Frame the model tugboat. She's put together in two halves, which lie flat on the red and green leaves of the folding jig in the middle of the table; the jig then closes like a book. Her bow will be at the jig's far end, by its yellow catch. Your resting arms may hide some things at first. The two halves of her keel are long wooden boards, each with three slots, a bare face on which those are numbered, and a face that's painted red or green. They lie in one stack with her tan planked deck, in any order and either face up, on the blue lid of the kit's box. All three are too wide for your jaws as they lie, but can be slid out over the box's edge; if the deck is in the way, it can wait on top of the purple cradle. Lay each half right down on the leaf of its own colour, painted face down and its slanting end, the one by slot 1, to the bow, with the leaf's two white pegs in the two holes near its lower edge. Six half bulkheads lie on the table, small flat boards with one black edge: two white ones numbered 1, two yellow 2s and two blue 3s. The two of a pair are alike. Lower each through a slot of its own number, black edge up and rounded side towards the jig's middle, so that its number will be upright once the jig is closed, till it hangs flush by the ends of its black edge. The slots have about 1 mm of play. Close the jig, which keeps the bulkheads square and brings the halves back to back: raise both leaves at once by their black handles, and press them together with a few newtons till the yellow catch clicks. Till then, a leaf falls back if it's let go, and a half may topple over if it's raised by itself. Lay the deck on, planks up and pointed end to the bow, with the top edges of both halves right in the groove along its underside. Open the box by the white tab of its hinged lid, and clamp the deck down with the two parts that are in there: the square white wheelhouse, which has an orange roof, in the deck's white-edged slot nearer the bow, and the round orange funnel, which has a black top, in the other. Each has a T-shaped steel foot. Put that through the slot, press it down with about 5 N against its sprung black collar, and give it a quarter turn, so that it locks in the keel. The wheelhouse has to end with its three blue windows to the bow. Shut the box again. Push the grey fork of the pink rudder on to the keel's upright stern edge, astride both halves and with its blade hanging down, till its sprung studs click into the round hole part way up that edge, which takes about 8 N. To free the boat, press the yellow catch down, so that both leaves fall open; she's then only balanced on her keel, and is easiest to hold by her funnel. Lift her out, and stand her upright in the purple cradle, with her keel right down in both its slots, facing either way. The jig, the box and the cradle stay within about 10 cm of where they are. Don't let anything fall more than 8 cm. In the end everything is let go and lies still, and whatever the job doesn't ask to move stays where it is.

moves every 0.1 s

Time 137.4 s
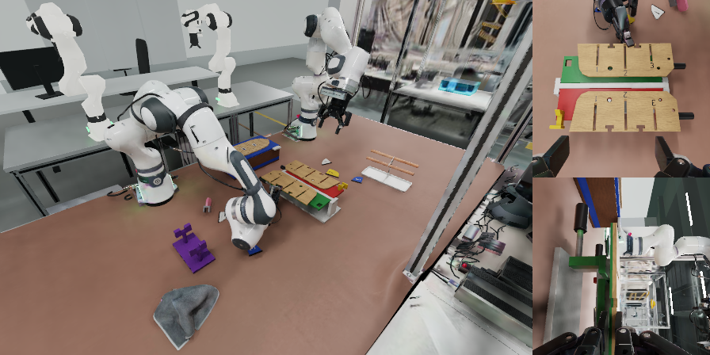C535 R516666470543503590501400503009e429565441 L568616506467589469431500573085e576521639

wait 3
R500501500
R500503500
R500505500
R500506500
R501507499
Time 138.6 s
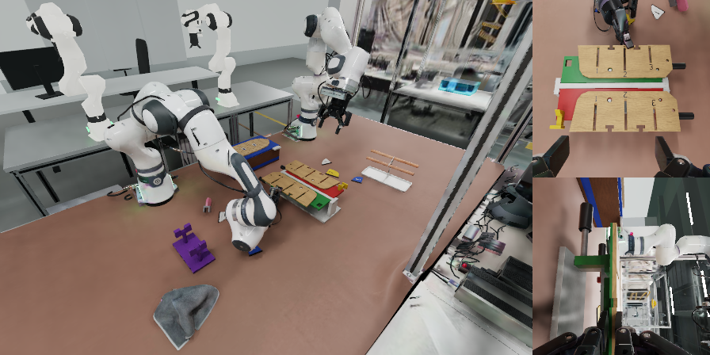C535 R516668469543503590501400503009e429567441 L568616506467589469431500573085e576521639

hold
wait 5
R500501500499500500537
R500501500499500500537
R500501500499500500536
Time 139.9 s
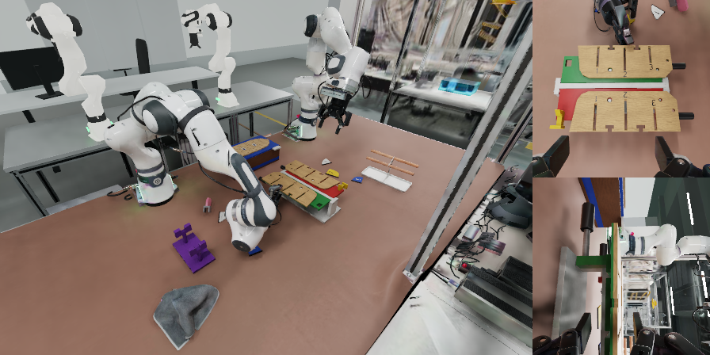C535 R516668469543503590501400503046e430567441 L568616506467589469431500573085e576521639

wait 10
R497498494
R494498489
R492497483
R490495480
R490493480
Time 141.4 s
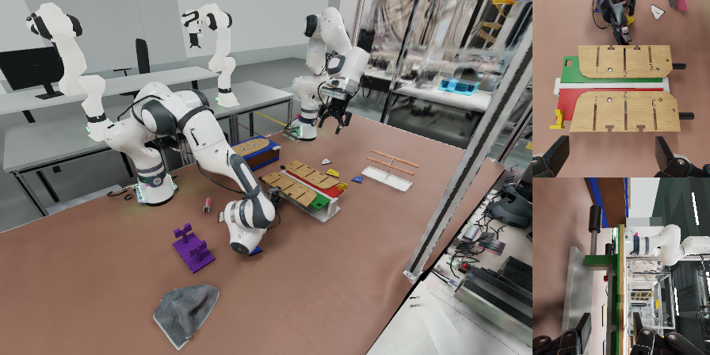C535 R514669466543506590502400506046e429567440 L568616506467589469431500573085e576521639

R490492481503500499500
R493492486503500499500
R495492492503500499500
R497493497503500499500
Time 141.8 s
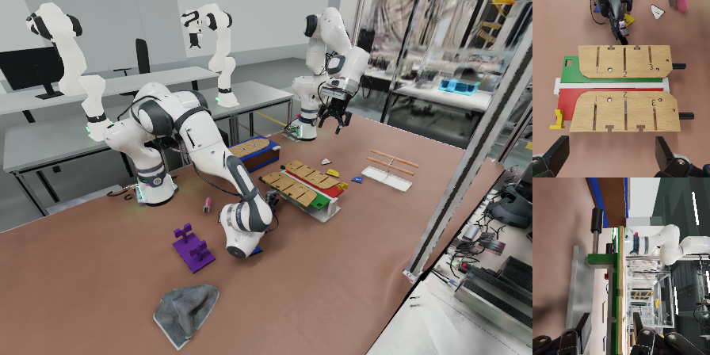C535 R512669462543506590501400506046e428567439 L568616506467589469431500573085e576521639

R498494499503500499500
R498494500503499499500
R498494500503499499500
R498495499
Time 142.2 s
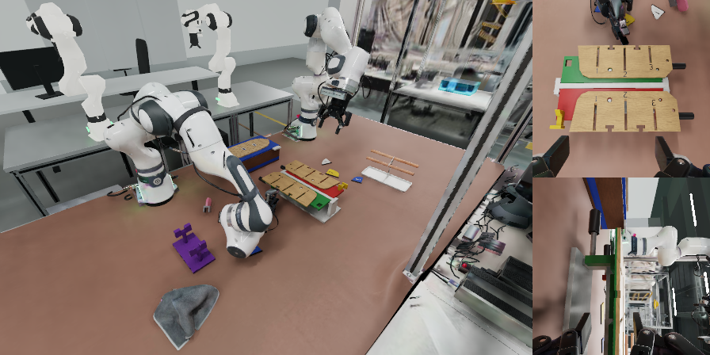C535 R512668462543505590501400505046e428567438 L568616506467589469431500573085e576521639

R499497498
R500499498
hold
hold
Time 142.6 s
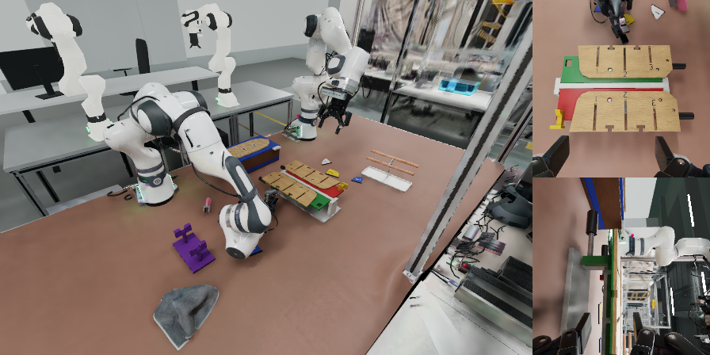C535 R512667461543504590500400504046e428567438 L568616506467589469431500573085e576521639

R502501501
R502501501
hold
hold
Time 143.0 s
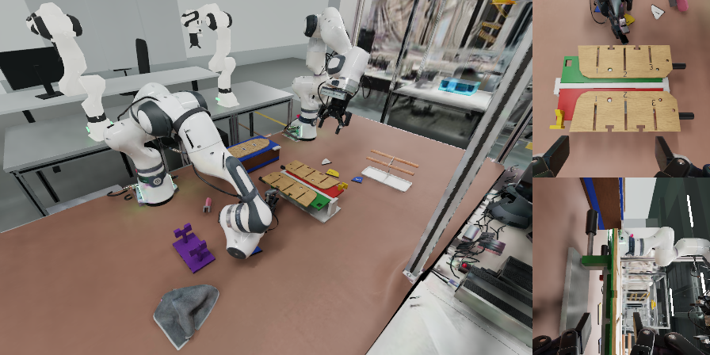C535 R512667462542503591500400504046e428567438 L568616506467589469431500573085e576521639

hold
hold
hold
hold
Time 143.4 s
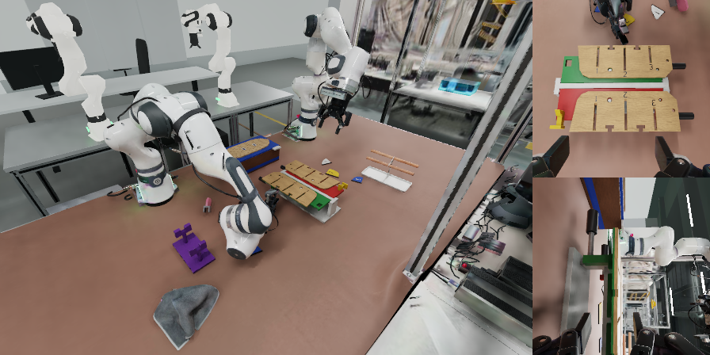C535 R512667461543503590500400503046e428567438 L568616506467589469431500573085e576521639

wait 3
R499492501 L500505501503496501500
R499484501 L499509502506492503500
R499470500 L499518505513482506500
R499458499 L498525506519475508500
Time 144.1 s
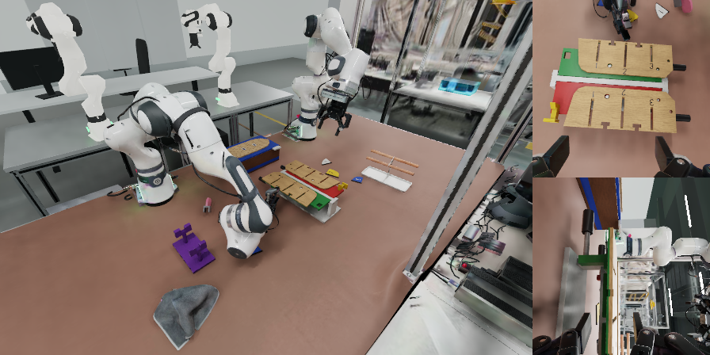C535 R513665461542502591500400502046e427566438 L568619507467590472425493566085e576522637

R496457494495498497520 L499535509526466510500
R492461491491495494520 L500542511531460511500
R486477484485490489519 L503547514534455510500
R483491477481486484507 L505549516536453508500
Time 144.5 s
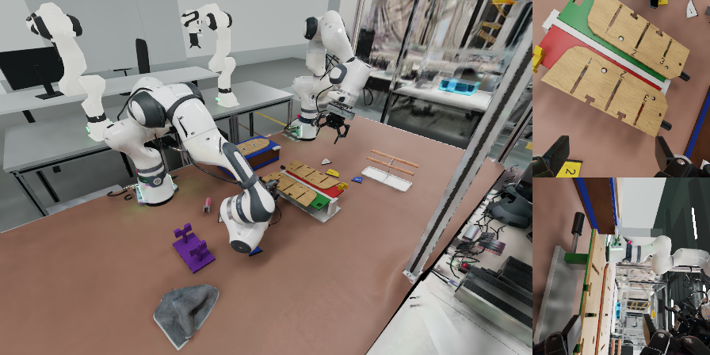C535 R511656458536508593494401511066e424561439 L568631512465593487408469526085e575523629

R481504466476481477500 L507548518537452505500
R481512458472476473500 L507546520538451503500
R482516453471472469500 L509544522538451500493
R484519450471468467500 L511543523538451497493
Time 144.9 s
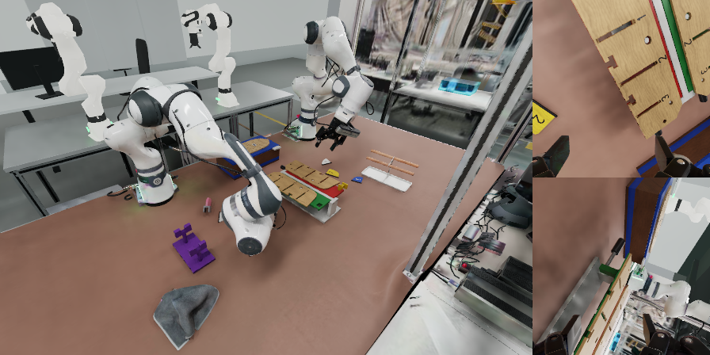C535 R504658445517529594464413533066e424561438 L569645518462592506412466466082e575527619

R485521451474465466500 L513540526539451494493
R486523451475463466500 L515538527539451491500
R486523453478460466500 L517536529540451487500
R486523453479459466500 L518534530540452485500
